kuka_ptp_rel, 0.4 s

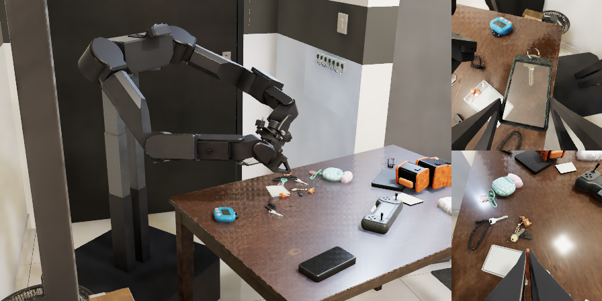R joints -44 -1 29 -52 -21 33 44, 597 60 104, 42 63 -65, 83 -56 -2, 4. L joints 59 -33 -69 63 40 -70 -18, 459 106 112, -12 -70 -71, -99 17 1, 70. Camera 1364 -1482 802, -52 78 -34, 83 55 0

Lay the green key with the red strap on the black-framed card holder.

R: PTP_REL {A1 6.47, A2 -0.15, A3 -2.11, A4 -19.96, A5 -4.38, A6 -3.53, A7 13.27}
R: GRIP(0.0)
L: GRIP(56.2)
